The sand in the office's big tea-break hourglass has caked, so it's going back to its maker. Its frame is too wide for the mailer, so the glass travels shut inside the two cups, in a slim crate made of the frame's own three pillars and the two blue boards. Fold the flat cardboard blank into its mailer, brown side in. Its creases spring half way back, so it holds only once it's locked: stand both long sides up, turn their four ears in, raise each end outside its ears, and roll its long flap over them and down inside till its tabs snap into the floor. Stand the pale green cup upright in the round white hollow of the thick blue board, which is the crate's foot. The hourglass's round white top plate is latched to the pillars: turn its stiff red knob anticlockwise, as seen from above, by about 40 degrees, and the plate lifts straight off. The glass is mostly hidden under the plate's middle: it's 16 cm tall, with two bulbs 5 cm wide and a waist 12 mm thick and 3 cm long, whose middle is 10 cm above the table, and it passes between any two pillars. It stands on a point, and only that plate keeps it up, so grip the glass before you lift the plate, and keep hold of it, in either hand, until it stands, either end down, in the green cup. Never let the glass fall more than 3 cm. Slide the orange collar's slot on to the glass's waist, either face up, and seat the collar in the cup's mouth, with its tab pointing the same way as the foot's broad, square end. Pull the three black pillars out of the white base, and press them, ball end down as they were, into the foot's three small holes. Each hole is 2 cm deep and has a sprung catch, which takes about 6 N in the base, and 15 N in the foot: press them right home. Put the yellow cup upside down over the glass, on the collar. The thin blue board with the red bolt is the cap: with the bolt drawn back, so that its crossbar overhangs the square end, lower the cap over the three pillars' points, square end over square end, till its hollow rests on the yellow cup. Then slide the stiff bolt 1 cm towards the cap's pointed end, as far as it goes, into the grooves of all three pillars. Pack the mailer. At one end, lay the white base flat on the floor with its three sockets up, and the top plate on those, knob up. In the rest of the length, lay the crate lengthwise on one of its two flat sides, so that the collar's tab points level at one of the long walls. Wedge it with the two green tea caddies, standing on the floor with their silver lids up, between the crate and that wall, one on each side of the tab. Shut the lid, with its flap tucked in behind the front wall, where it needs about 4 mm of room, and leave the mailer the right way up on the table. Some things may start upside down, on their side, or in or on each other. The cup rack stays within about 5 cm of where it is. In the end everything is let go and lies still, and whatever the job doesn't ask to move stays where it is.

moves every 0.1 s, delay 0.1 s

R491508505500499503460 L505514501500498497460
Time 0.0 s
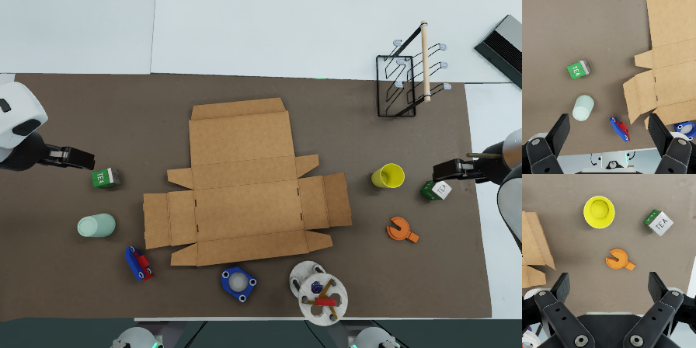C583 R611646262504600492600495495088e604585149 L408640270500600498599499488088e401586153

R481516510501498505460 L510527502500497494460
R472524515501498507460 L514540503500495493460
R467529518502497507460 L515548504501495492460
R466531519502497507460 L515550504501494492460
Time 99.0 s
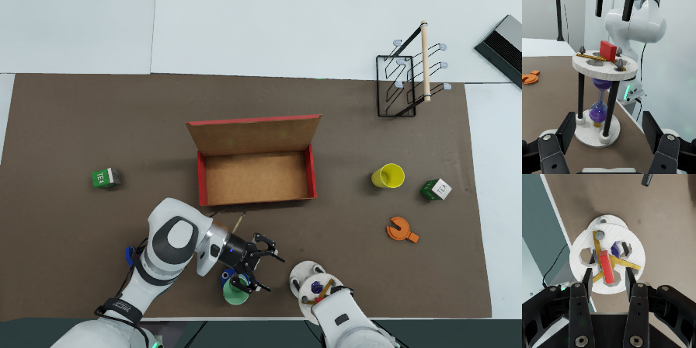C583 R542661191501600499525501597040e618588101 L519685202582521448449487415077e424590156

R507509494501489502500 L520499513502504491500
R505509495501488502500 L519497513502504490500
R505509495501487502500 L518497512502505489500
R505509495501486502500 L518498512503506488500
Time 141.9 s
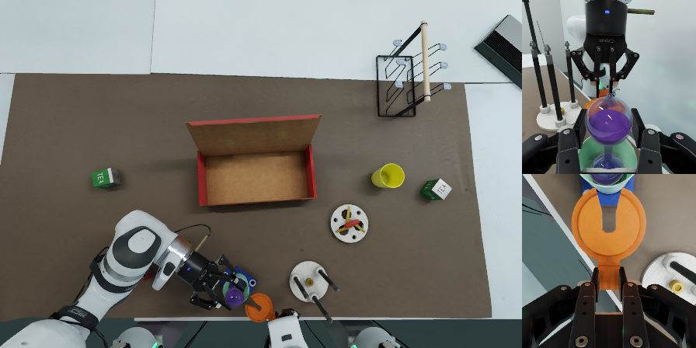C583 R514698172491599506556500583024e606587100 L490688187579514440440496420052e411587155

R465506521
R469508519
R469509519
R471508518
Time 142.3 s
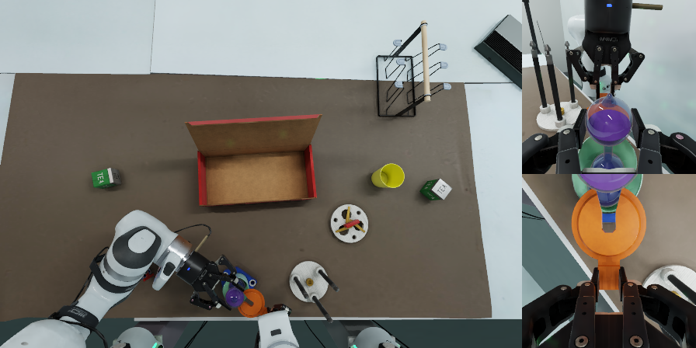C583 R508698176492599506556499583024e601586105 L490688187579514440440496420052e411587155

R473507517
R475507516
R477507514
R479507513
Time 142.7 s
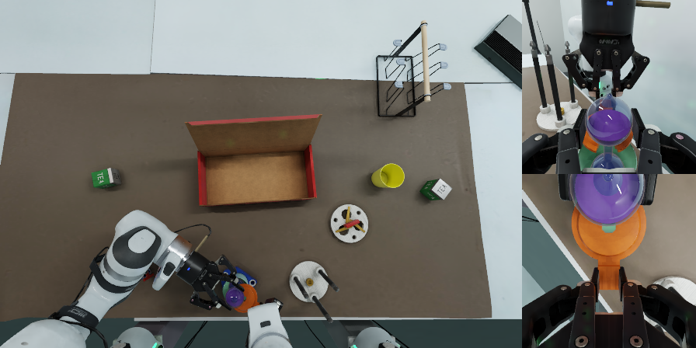C583 R504698179492600506556500583024e597584111 L490688187579514440440496420052e411587155

R483507511
R486507510
R488507509
R489506508
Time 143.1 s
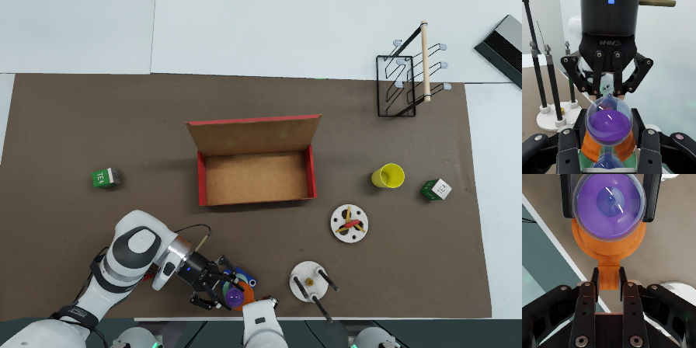C583 R502698179492600505556500583024e596584113 L490688187579514440440496420052e411587155

R490506508
R490506508
R491507506
R494507504
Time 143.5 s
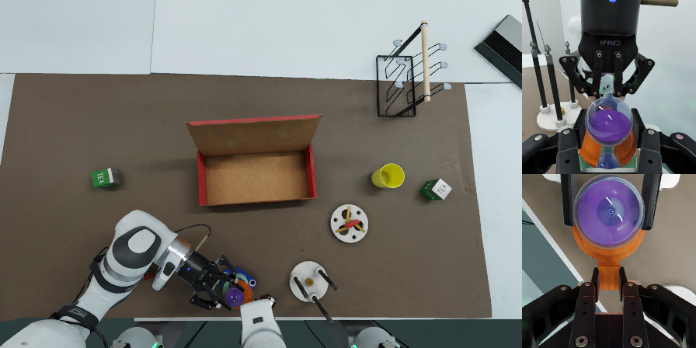C583 R500698181492599507555499583024e595584115 L490688187579514440440496420052e411587155

R496506502
R499503501
R500502500 L500502500
R502503499 L500504500
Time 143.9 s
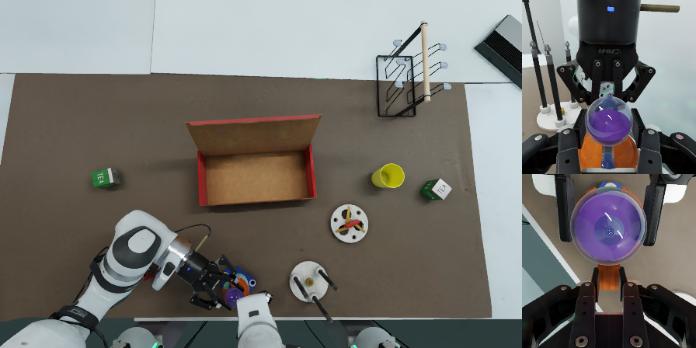C583 R499701182492600504555501583024e593583119 L490688187579514440440496420052e411587155

R502504499 L500507500
R502506499 L500509500
R502505499 L500509500
R503504499 L500509499
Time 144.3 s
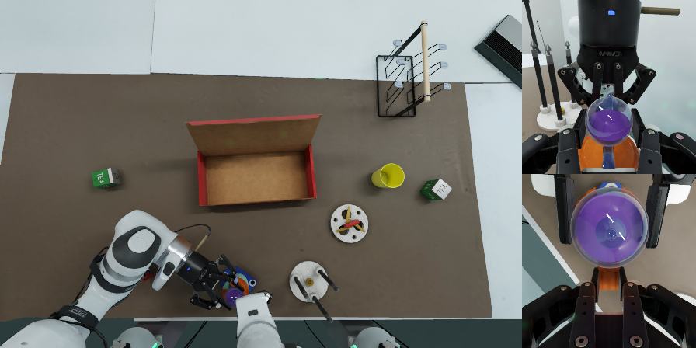C583 R499701182492600505555501583024e593583120 L490688188579514440440496420052e411587155

R503503499 L501509499
R504503499 L501509499
R504503499 L501509499
R504503499 L501509499
R504503499 L501509499
R504503498 L501508499
R504503498 L501507499
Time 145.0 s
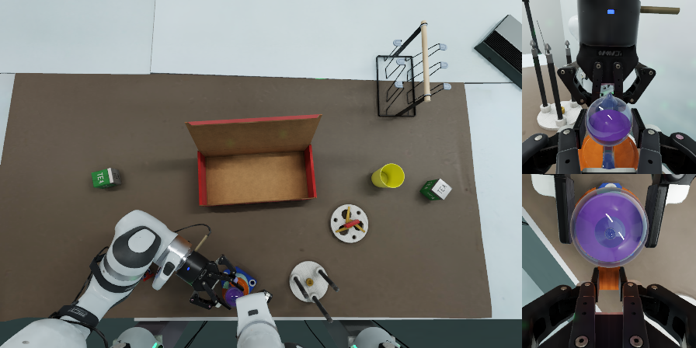C583 R498702182492600505555501583024e593583120 L490689187579514440440497420052e411587155

R504502499 L502504499
R504502499 L502502500
R504502499 L502501500
R504502499 L502501500
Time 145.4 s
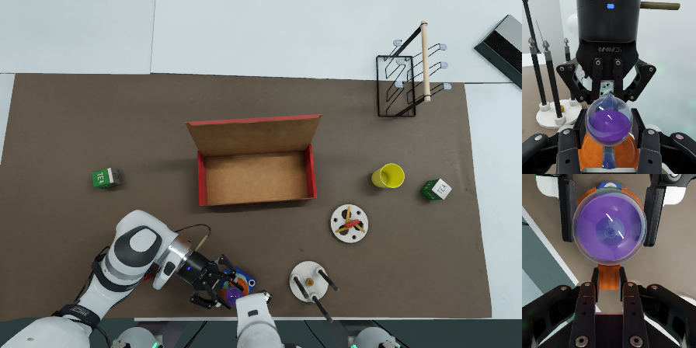C583 R498702182491599505555500584024e593583120 L490690187579514440440497420052e412588156

R504501499 L502501500
R504501499 L502501500
R504501499
R504501499
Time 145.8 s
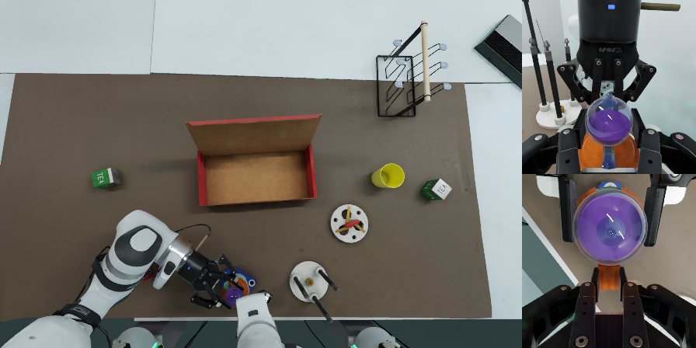C583 R498702182491600505555500584024e593583120 L490690187579514440440496420052e413588156

R504501499
R504501499
R504501499500501500527 L501501500501500500525
R504501499500501500527 L501501500501500500525
R504501499500501500527 L501501500501500500525
